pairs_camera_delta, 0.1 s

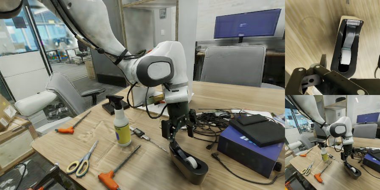R 144 170 506, 17 97 20, 83 -25 49, 85. Camera 486, -8 -91 -42

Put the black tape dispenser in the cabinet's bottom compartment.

position x=+8 y=+11 z=-10 rotation rx=-3.3 ry=+3.3 rz=-3.0
